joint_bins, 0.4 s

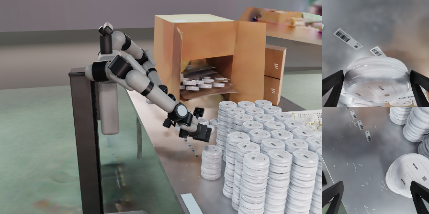R joints -8 110 -27 -116 54 -11 -47, 371 -338 198, 29 62 -73, 89 -46 -5, 89. L joints -52 39 -90 -109 -54 29 -68, 387 92 68, 28 20 -94, -62 79 -2, 86. Camera -7 -1744 876, 14 93 -34, 99 -15 0

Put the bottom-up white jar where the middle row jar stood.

133 122 118 145 125 59 90 255 144 89 104 133 107 171 109 126
